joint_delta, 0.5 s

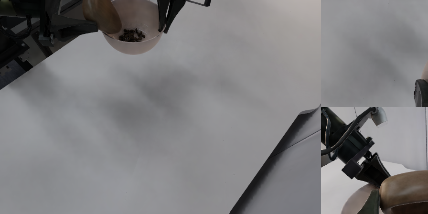R joints 12 76 -9 -31 -62 21, 280 -147 261, 76 64 -9, 62 -76 -18, 76. L joints -34 113 -83 -41 37 41, 366 -42 194, 21 -61 -77, -76 -59 26, 4. Camera 611 -330 545, -30 34 -89, 75 66 0

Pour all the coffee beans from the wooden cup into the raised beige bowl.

R506492497512525502459 L502500497500506503496
